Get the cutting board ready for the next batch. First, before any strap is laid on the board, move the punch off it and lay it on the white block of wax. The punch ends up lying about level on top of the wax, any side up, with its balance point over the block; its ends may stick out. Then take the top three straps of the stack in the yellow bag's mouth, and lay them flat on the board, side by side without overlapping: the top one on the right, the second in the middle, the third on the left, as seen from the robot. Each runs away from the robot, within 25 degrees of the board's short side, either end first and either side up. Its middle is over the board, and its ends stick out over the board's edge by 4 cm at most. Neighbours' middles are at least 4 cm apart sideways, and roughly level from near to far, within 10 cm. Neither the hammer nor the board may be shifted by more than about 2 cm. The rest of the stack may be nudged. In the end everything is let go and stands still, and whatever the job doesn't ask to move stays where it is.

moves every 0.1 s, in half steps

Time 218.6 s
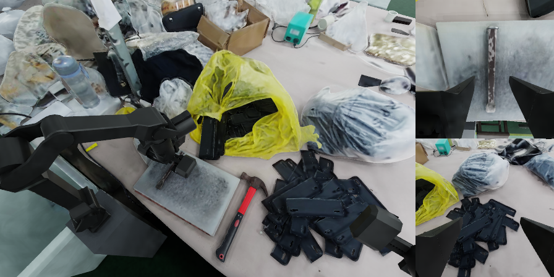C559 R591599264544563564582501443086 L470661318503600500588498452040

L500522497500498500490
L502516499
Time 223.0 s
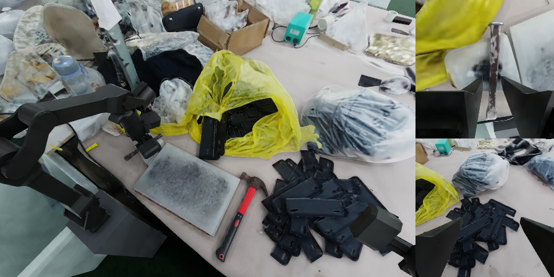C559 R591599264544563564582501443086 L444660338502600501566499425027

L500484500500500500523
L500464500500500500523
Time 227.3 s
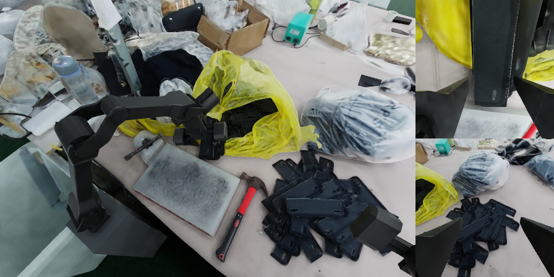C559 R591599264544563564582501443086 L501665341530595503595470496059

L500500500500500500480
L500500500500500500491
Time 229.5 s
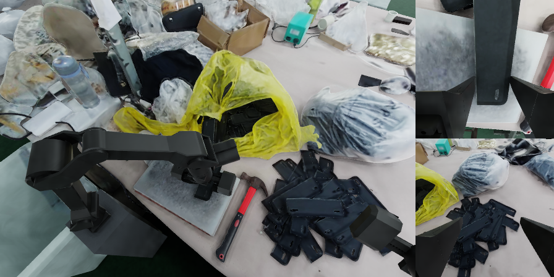C559 R591599264544563565582501443086 L499661298511599502593490464049

L468516395511530517500
L478510437508518509500
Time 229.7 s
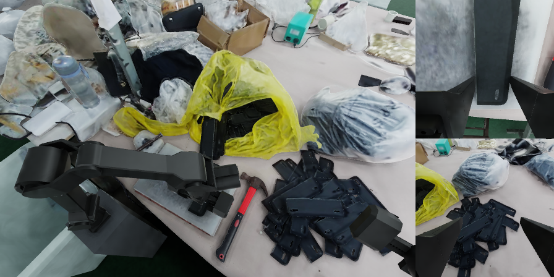C559 R591599264544563565582501443086 L496662289506600504589496455049

L489504475503506503500
L497500497
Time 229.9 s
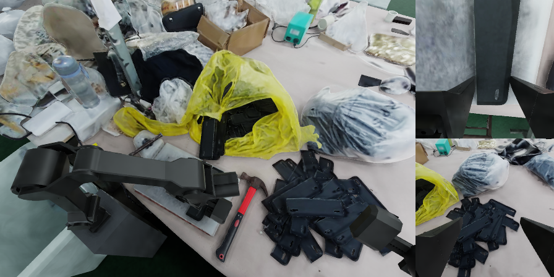C559 R591599264544563564582501443086 L495662287505600505589497454049

hold
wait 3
L502508499497500503500
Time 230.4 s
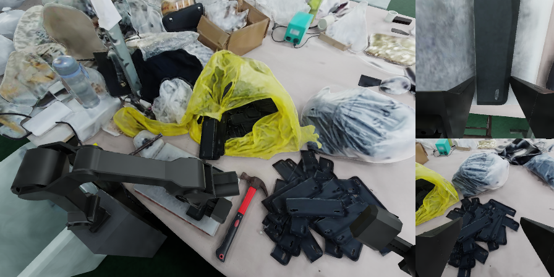C559 R591599264544563564582501443086 L495662287506600505589497454049

L502518499494500505500
L500516500
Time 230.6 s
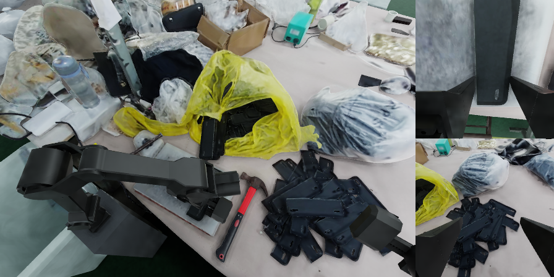C559 R591599264544563564582501443086 L496664287504600503589498454049

L498510501
L500502500500500500514
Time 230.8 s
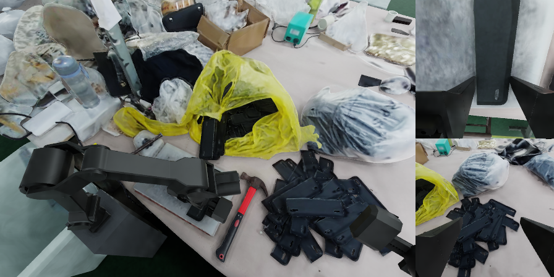C559 R591599264544563564582501443086 L496665287504600502589498454051

L500502500500500500512
L500502500500500500507
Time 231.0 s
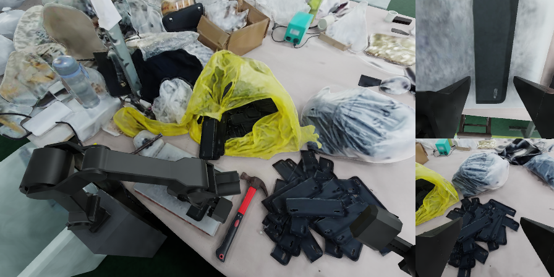C559 R591599264544563565582501443086 L496665287504600502589498454060

hold
hold
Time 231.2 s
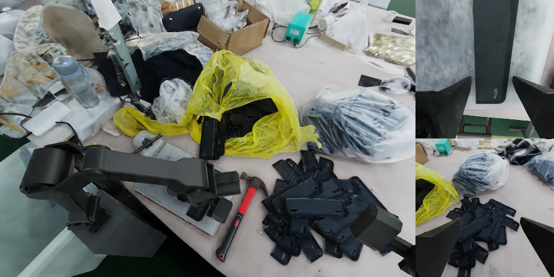C559 R591599264544563565582501443086 L496665287504600502589498454061

hold
hold
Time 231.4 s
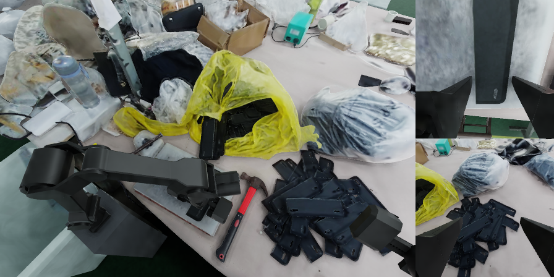C559 R591599264544563565582501443086 L496665287504600502589498454059

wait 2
L498486501500500500507
L500470500500500500507
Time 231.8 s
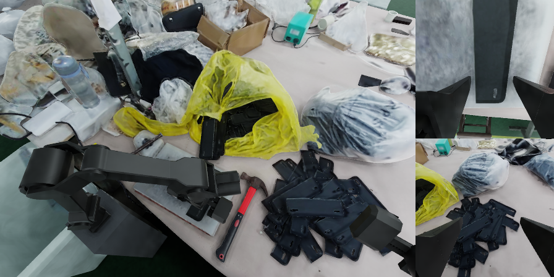C559 R591599264544563565582501443086 L496663287504600502589498454065

L504446523502486490500
L505428546504474480500
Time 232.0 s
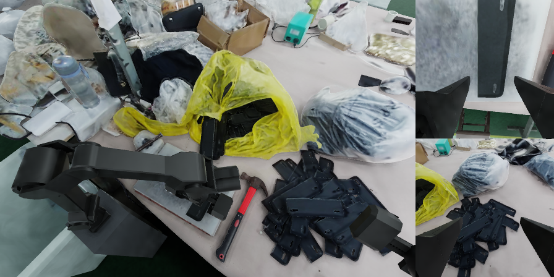C559 R591599264544563565582501443086 L496658290507600503591495459066

L506450537504480486500
L502484511502492496500
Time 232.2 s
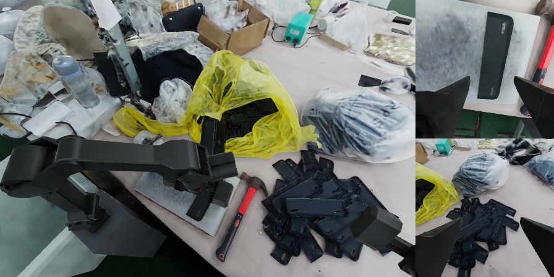C559 R591599264544563565582501443086 L496653293511599505593491465066

hold
hold
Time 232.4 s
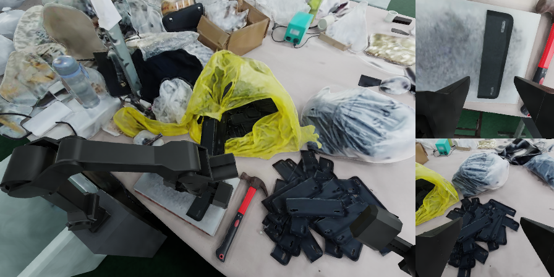C559 R591599264544563565582501443086 L496654293511599505593492465066

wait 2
L507504518500496497500
L522512568501486489500
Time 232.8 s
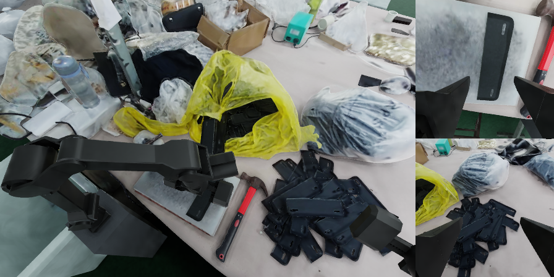C559 R591599264544563565582501443086 L497654296512599506594490467066

L532524633503472476500
L527530679508464469500
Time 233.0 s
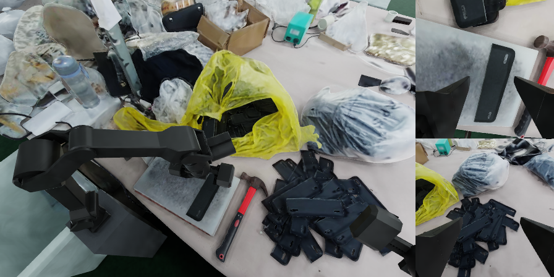C559 R591599264544563565582501443086 L501657311520597509596482478066

L508528694512462471500
L488522674512466477500
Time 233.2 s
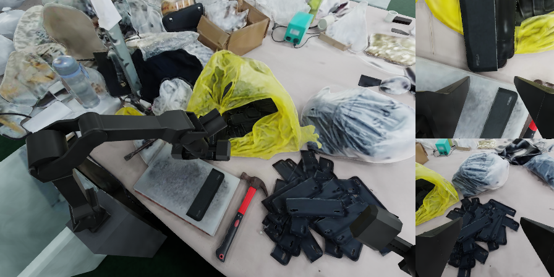C559 R591599264544563565582501443086 L501660330528595517596474490066

L484514616508478485500
L491506547503492495500
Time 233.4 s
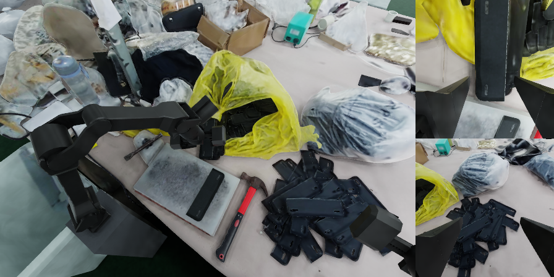C559 R591599264544563565582501443086 L499661340530593521595470495066

L498502507
hold
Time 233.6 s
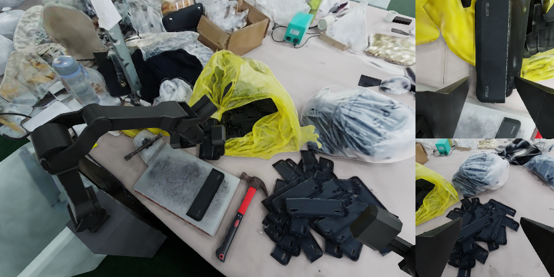C559 R591599264544563565582501443086 L499661340530593521595470495066

hold
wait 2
L503506500492504499500
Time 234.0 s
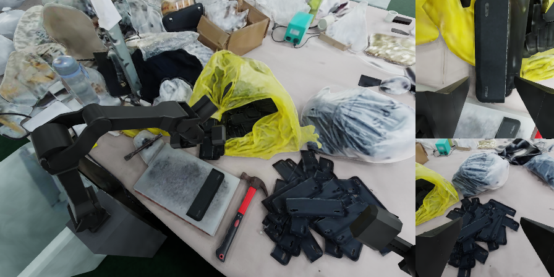C559 R591599264544563565582501443086 L499661340531593520595470495066

L504514499482508500500
L503520497474510501500
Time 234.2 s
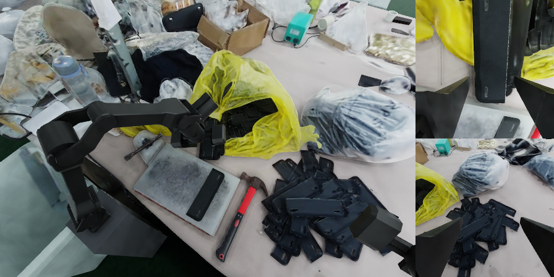C559 R591599264544563565582501443086 L500663340531594512595469494066

L503520497474510504500
L502516499486506502500
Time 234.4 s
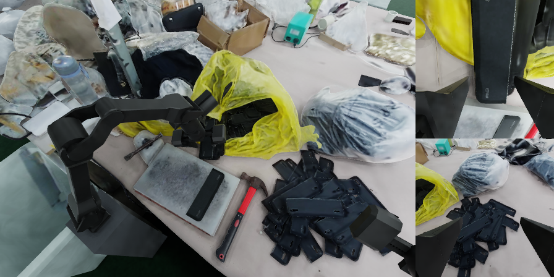C559 R591599264544563565582501443086 L500665340531595504595469494066

L502512499
L503506500
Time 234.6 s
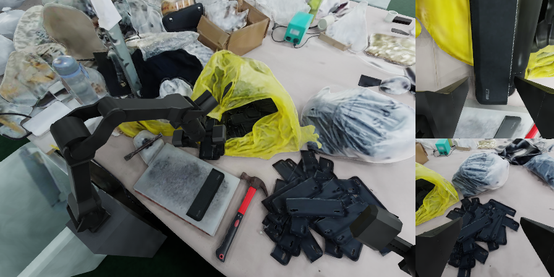C559 R591599264544563565582501443086 L500666340531595503595469494066

hold
L498500501500500500478
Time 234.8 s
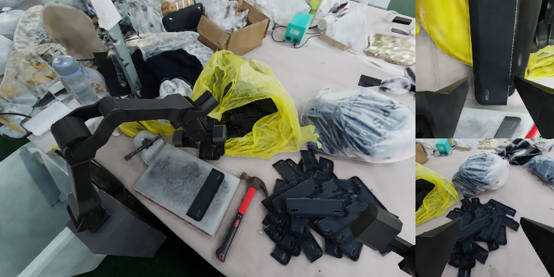C559 R591599264544563565582501443086 L500666340531595503595469493059

L498500501500500500478
L497502500498500501491
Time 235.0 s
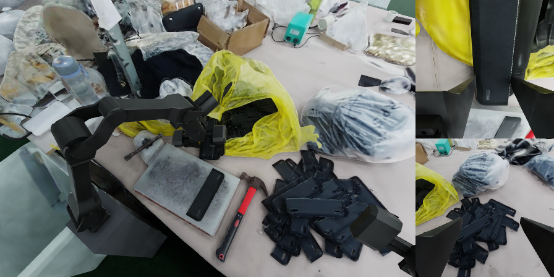C559 R591599264544563565582501443086 L500666340531595503595469494048

hold
hold
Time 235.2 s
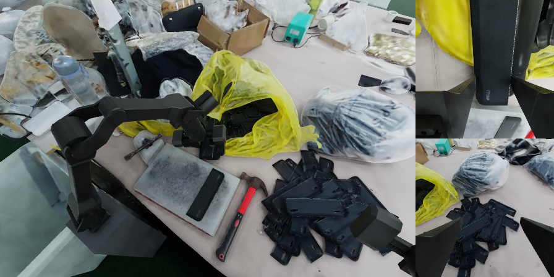C559 R591599264544563565582501443086 L500666340531595503595469494048

hold
L497488500500500500507
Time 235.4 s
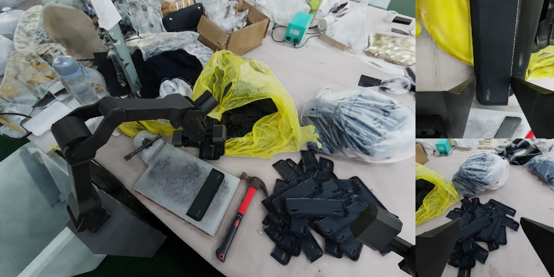C559 R591599264544563565582501443086 L500666340531595503595469494048

L493478498
L493452480
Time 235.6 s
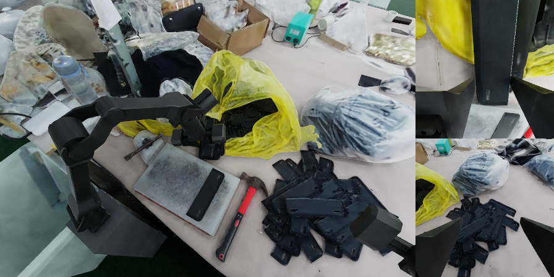C559 R591599264544563565582501443086 L499663339531595503595470494049

L493434458
L497454466
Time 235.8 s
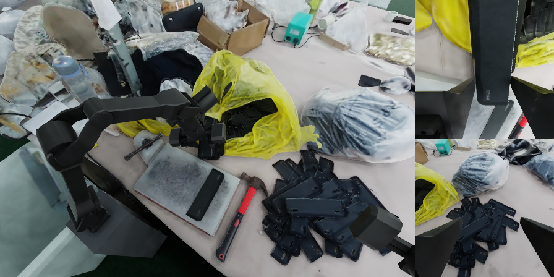C559 R591599264544563565582501443086 L499656335531595502595469493049

L498484489
L500502503
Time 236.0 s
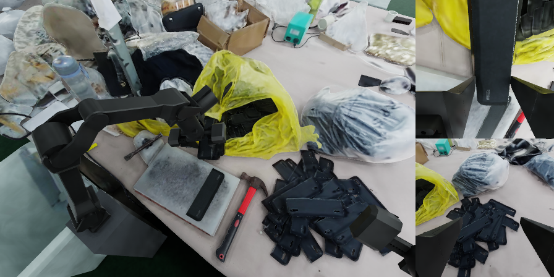C559 R591599264544563565582501443086 L499655334531595502595469494049

hold
hold
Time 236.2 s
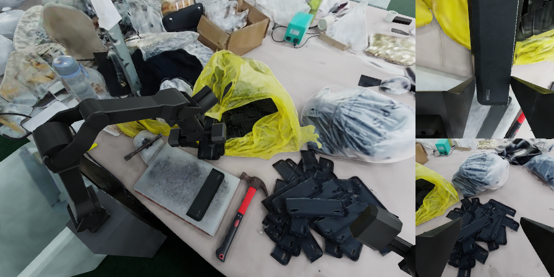C559 R591599264544563565582501443086 L499656334531595502595469494049

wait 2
L495502478501504504500
L483512425503518513500
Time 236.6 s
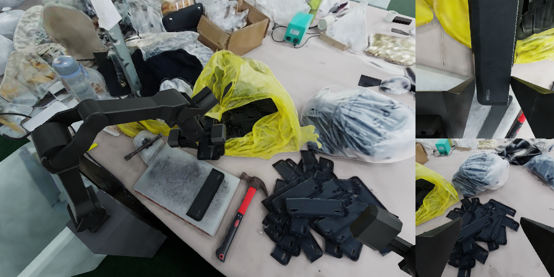C559 R591599264544563565582501443086 L498656331529596502595471491049

L462522369507534523500
L434530340508544530500
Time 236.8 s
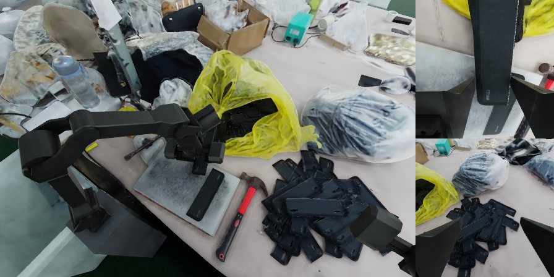C559 R591599264544563565582501443086 L496657321523597501596477482049

L413532348512546532500
L414528381513540528500
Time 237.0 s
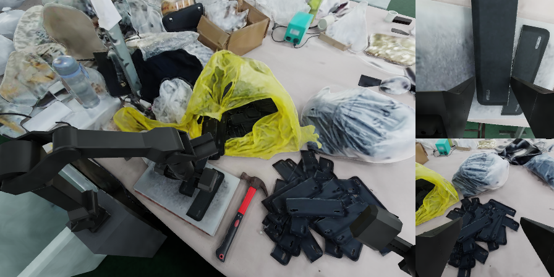C559 R591599264544563565582501443086 L485661302510599503592491462049

L439518431510526518500
L472508474504512507500
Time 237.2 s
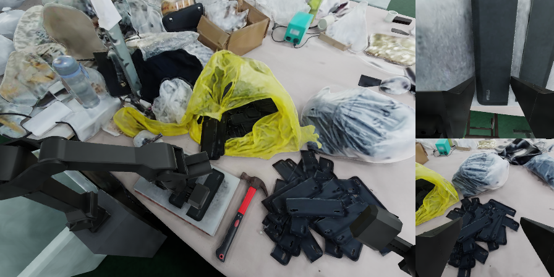C559 R591599264544563565582501443086 L480662296506600505589497454049

L493502495
hold
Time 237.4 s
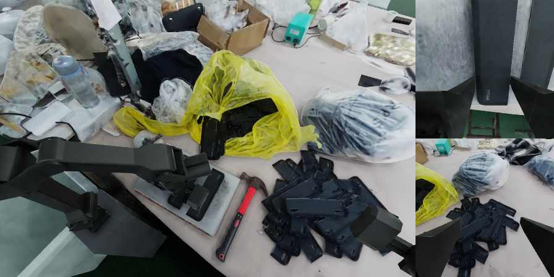C559 R591599264544563565582501443086 L479662296505600505589498454049

hold
hold
L499510498497500503500
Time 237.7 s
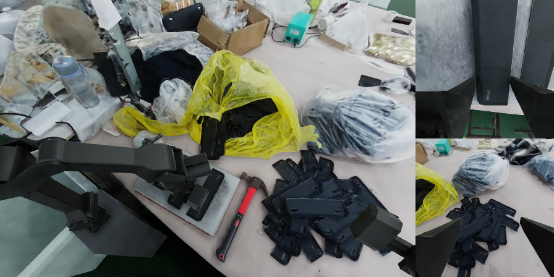C559 R591599264544563565582501443086 L479663296505600505589498454049

L500518500494500502500
L500516500494500502500
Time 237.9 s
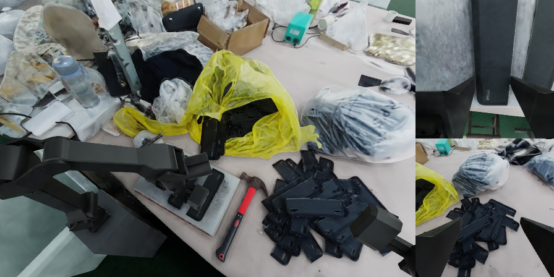C559 R591599264544563565582501443086 L479664296504600503589498454049

L500508500
L500504500500500500514
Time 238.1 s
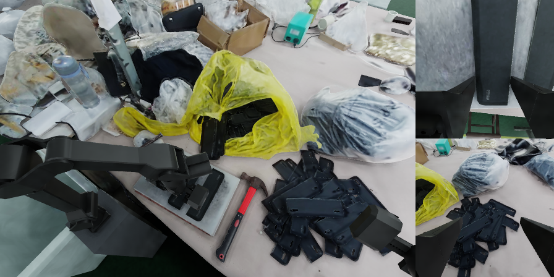C559 R591599264544563565582501443086 L479665296504600502589497454051

L500502500500500500512
L500500500500500500506
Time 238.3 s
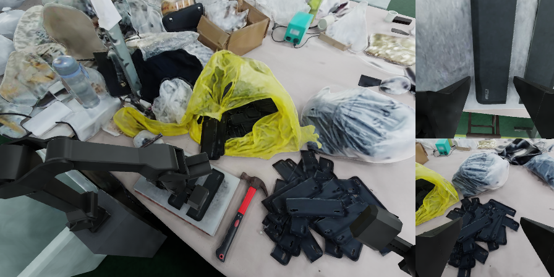C559 R591599264544563565582501443086 L479665296504600503589497454060

hold
hold
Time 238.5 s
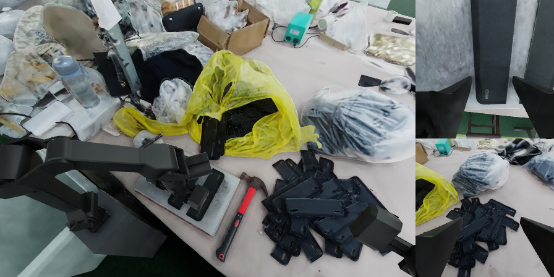C559 R591599264544563565582501443086 L479665296504600503589497454060

hold
hold
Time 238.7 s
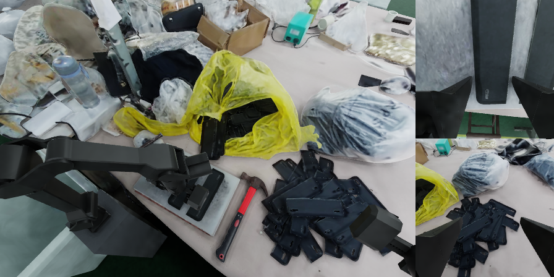C559 R591599264544563565582501443086 L479665296504600503589497454059

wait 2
L500486500500500500507
L500472500500498500507
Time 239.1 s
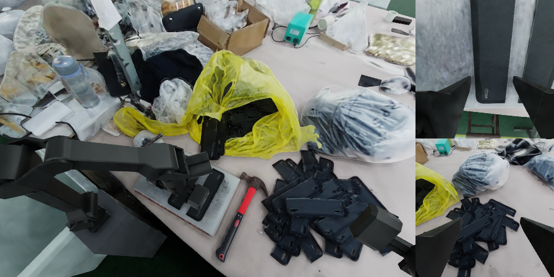C559 R591599264544563565582501443086 L480663296505600503589497454065

L508448522501486492500
L518430543504474483500
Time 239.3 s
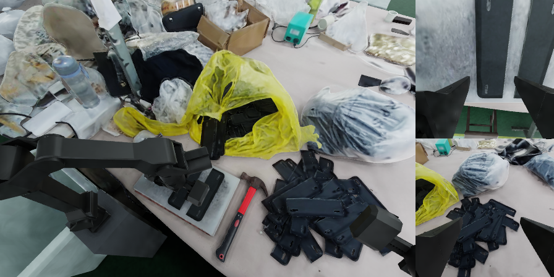C559 R591599264544563565582501443086 L480658299507600503591495459066

L516450534504478486500
L506484510502492496500
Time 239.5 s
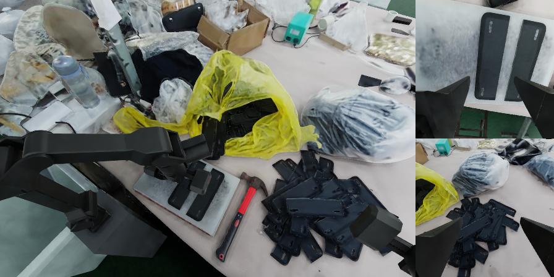C559 R591599264544563565582501443086 L482653302511599506593491465066

hold
hold
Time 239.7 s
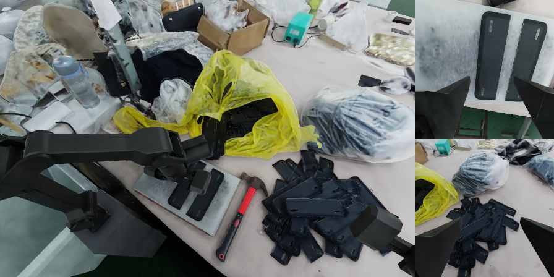C559 R591599264544563565582501443086 L482654302511599505593492465066

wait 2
L509502513499496496500
L536510551500486484500
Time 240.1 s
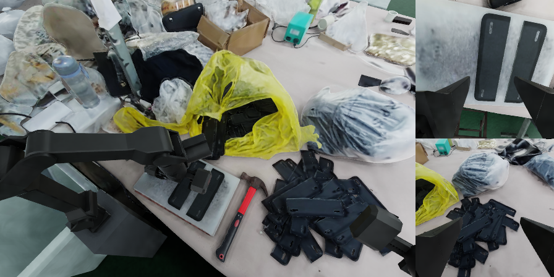C559 R591599264544563565582501443086 L482654302511599506594491466066

L563520601502474475500
L574524639504468468500
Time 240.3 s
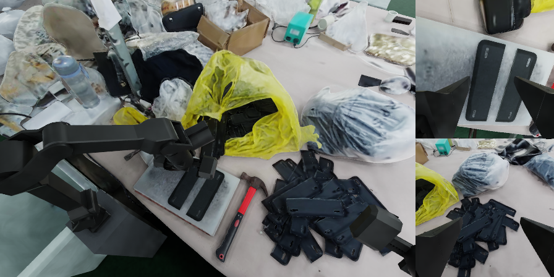C559 R591599264544563565582501443086 L490657315522597508595481477066

L563524657507466465500
L541520646508472469500
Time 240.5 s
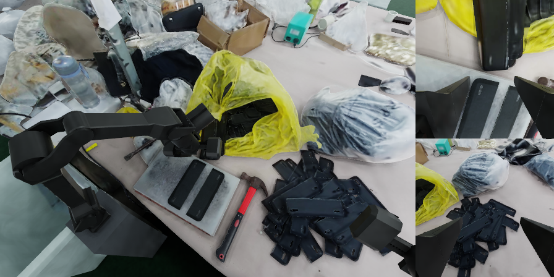C559 R591599264544563565582501443086 L496659331531594514595470487066

L519514599507482481500
L507504542503492492500
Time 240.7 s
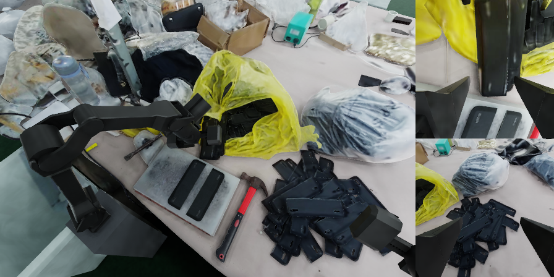C559 R591599264544563565582501443086 L497660339536592518593465491066

L502502506
hold
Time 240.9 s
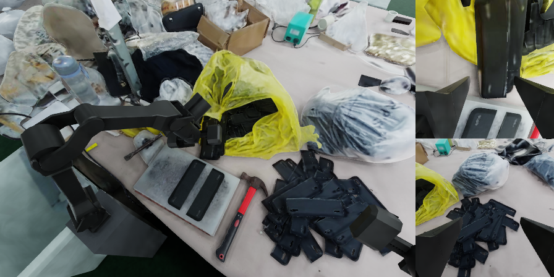C559 R591599264544563565582501443086 L497661340536592518593465492066

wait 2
L507510502
L511520501500496500500
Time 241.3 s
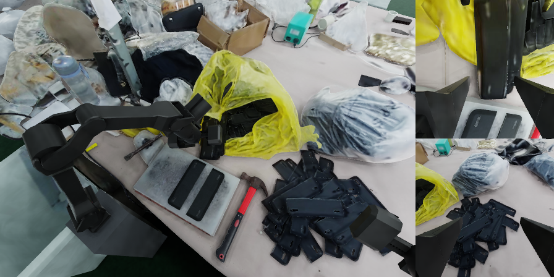C559 R591599264544563565582501443086 L498661340536592518593465492066

L513528500501494502500
L511524498
